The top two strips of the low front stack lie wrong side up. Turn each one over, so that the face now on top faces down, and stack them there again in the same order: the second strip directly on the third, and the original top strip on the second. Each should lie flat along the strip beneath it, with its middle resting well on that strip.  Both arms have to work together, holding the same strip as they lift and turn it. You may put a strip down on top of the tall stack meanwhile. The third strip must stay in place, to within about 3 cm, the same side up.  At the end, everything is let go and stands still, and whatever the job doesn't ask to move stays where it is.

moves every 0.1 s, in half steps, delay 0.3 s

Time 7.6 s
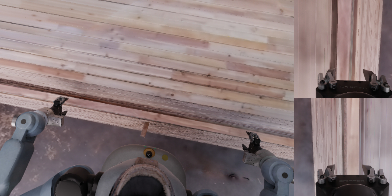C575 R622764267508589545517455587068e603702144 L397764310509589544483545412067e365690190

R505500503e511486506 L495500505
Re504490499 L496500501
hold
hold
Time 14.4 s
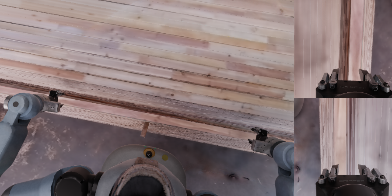C575 R622751270505595531517468593054e619686156 L397751313506595531482532407054e358682206

R503524495492500502500 L497524496494500501500
R502522498492500502500 L497524496492500502500
R502518498e509478515 L498520498494498501500
R501516496496502501500e508478511 L498516498496498501500
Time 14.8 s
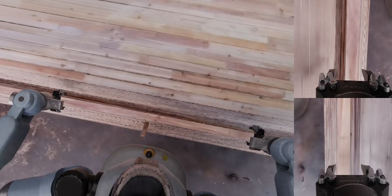C575 R623757270504596526517474595064e621682160 L397756313505596526482526405063e357679211

R503514493494500499500 L497514496496500501500
R502512498 L498514498e498486513
R502512498496500501500 L498514498496500501500e499484515
R501514496 L497514496494500501500
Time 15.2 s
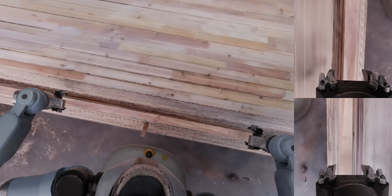C575 R622760270504597523518477596064e623679163 L397760313504597523482523404063e357678214

R501510496 L498508498
R501506496 L498504498
R502504498 L499504496
R502504498 L499504496
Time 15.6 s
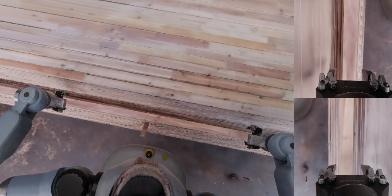C575 R623761270503598521517478596064e624679164 L397762313504598521481521404063e357676216

hold
hold
hold
hold
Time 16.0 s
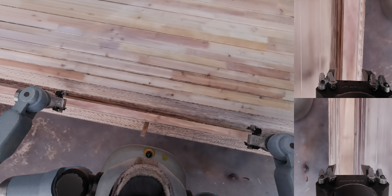C575 R623762269503598521517479596064e625678165 L397762312504598520481521404063e356676217

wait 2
R501518496488502502500 L497518496490498500500
R502534491478502504500 L496532493480498502500
R503528493482502504500 L495528495484498503500
R504524497490502502494 L496524501492500502494
R502522500494500501494 L498524500494500501494
R500520500 L500520502
R500512500 L500512502
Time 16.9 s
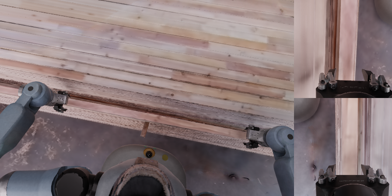C575 R623767269502599510519490598063e628677172 L397767311503599511482511402063e356675223

R500510498 L500510500
R500510500 L500510502
R498510500 L500510502
R498510500 L500510502
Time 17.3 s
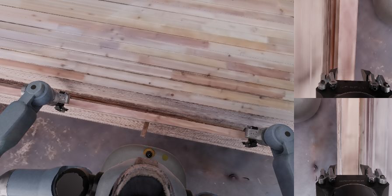C575 R623771269501600508519492598059e629676175 L396771311502600509482509402058e356675226

R498510500 L500510500
R500508500 L498508500
R500506500 L498506502
L500504502
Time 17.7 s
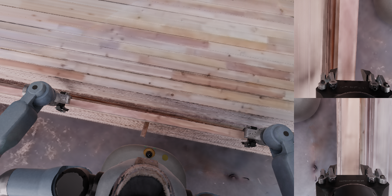C575 R623773269501600508519492598059e629676175 L397773312502600509482509402058e356675227

hold
R498500500500500500460 L500500500498500500460
R498500500500500500460 L500500502498500500460
R498500500500500500460 L500500500498500500460
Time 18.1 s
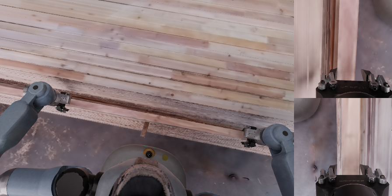C575 R623774269502600508519492598059e629676176 L396774312502600509482509402058e356675227

R497502496498500500461 L499502496498500500460
R497502496498500500460 L499502496498500500460
R498502498498500500460 L499502496498500500460
R498502498 L499502496
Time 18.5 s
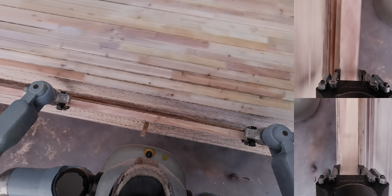C575 R623774269502600509519491598041e629676176 L397774312502600509482509402040e356675228

R498500498 L499502496
L499502496
L499502496
L499502496
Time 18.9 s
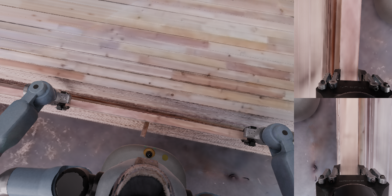C575 R623774269502600508519492598041e629676176 L397774312502600509482509402040e356675228

L499502496
L499502496
L499502496
R497492496 L499494496
R497484496 L499486496
R498462500506500499490 L500464498506500499490
R502440508514500497490 L501442504512500498490
R502414512527500494490 L504414507525500495490
R503396514537500493490 L504396511535500493490
R501386516541500492490 L502388512540500494490
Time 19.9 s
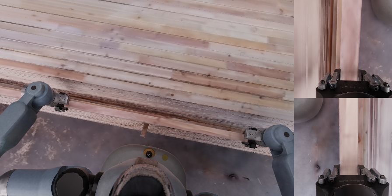C575 R623770266501600507519493598040e628677172 L396770310502600508482508402040e356675223

R503384516541500492490 L503388514540500494490
R503380516539500490490e443518428 L503386514538500494490
R504378518537500491490e450514443 L505382515536500495490e527512423
R506378519533500491490 L506380517534502495490e525510440
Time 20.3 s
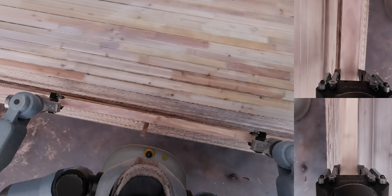C575 R623751267505596529519470594040e618682155 L396751310507595530484530406040e359678204

R506378517531500492490 L504380518532502496490
R506376531529500492490 L506380527526500497490
R510378541525500493490e513490512 L507384537522500498490
R514390558517500494490e540466535 L511394557518502498490e478482551
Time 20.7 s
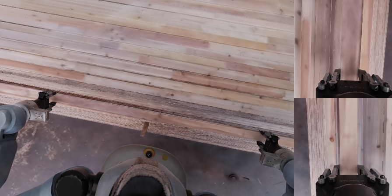C575 R623729268509587549517450585040e609686145 L396729312510586550485551415040e363681190

R518404568511500496490 L513404567512502500490e472468573
R517430572509500496490 L515432573508502500490
R518450572507500496490 L515454573
R518460570e540468559 L514466569
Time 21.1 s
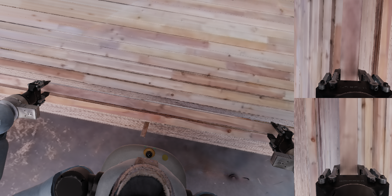C575 R624708276511580559516440578040e613684149 L398708320512579560487561422040e362682195

R519464574e539468564 L514470571
R519472576 L515476575
R520474578502500500490 L515478576500500500490
R514476550 L510482549
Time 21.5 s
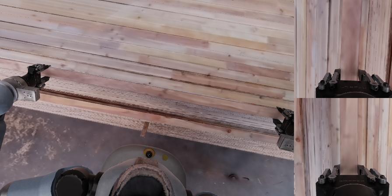C575 R627701290511579561515438577040e623679162 L400700333512578562486563423040e357678212

R514480550 L510484549
R515482564502502500490 L511488563498500500490
R520482580500502500490 L513488577
R515484552 L510486551
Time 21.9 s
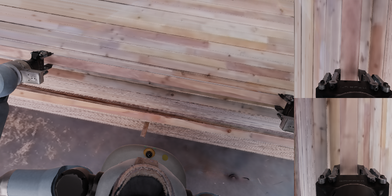C575 R629699301511580560515440578040e629676175 L402699345512579561486562423040e356676227

R516484550498500500490 L510488549496500499490
R517486564494500501490 L513490565492500500490
R516482558 L511486555
R510482531496502501490 L506484529494500501490
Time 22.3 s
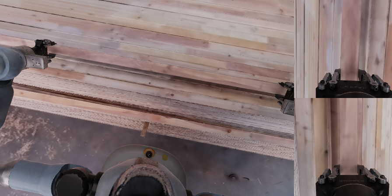C575 R631699312511582557515442580040e632674188 L404699356511581558486559420040e358676241

R508486519488502502490 L504486518486500503490
R507480517488502502490 L504484518486500501490
R506480511486500503490 L500482508484500501490
R505478507486500503490 L499480504484500503490
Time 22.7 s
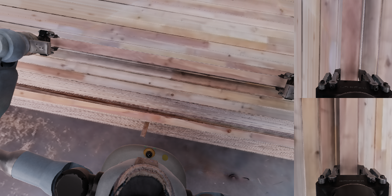C575 R632700320509586550516449585040e634672200 L406699363510586551485552416040e361674253

R505474507486500503490 L497478507485500505490
R505476503486502501490 L498482502485500505490
R504480499486502501490 L496486499485500505490
R502486489484500501490 L495492487485500505490
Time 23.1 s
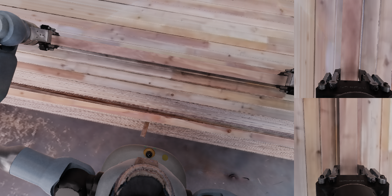C575 R633701320506593537518462591040e633662208 L406700364509592538484539409039e364661259

R500492480484500503490 L494496479485500505490
R498496472486500503490 L493498473484500503490
R498500468484500501490 L492500469484500503490
R496500468484500501490e468432504 L491502467483500506490
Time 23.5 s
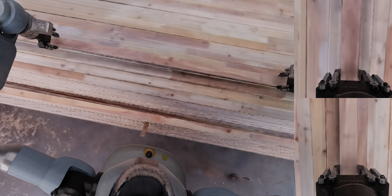C575 R632701317504597523519476595040e629646212 L406701361506597524483525405039e370646261

R496498472486500501490 L492502471485500505490e536436497
R501494485492500500490 L495496485493500504490
R502500500e484470499 L498502498
R503508505e485474495 L501510506e513476493
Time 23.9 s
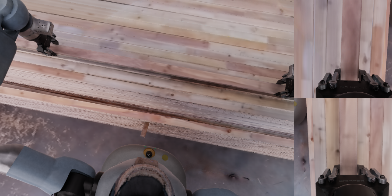C575 R631704309501600509519491598040e624635213 L404704353503599510482510402039e375635260

R505506503 L501510504e519468492
R502502502 L498504502
R501502506e485474495 L499500506
R503502505e479466498 L499502506
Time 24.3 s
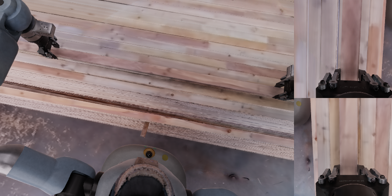C575 R631707308501600506519494598040e621629214 L404707351503600506482507402039e378629260

R505494503 L501498506e524468495
R505496503 L501498506e529460494
R501498506e484476499 L497496507
R501498506e478470500 L497498505
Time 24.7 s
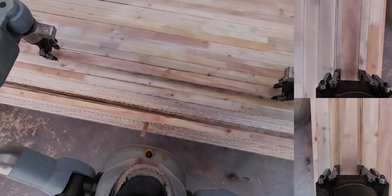C575 R630709307501600506519494598040e618625214 L404709351503600506482507402039e379627259

R503498505 L499498504
R503500505 L499500504e522474498
R501500506 L499500504e522474498
R501500506e492488500 L499500504
